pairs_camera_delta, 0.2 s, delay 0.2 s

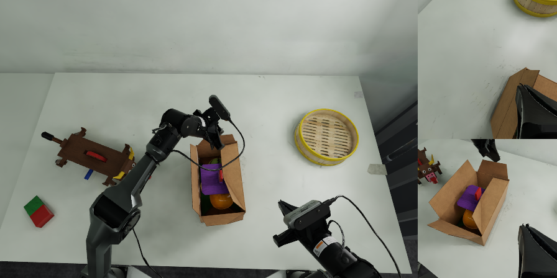R 185 169 646, -38 -40 83, 88 -43 19, 0. L 35 -24 835, 50 8 86, 52 77 -38, 0. Camera 943, -2 -43 -91

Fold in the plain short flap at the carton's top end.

R: position x=+1 y=+0 z=+3 rotation rx=+0.0 ry=+0.5 rz=-0.1 | L: position x=+5 y=+19 z=+10 rotation rx=+1.0 ry=+0.8 rz=-0.2
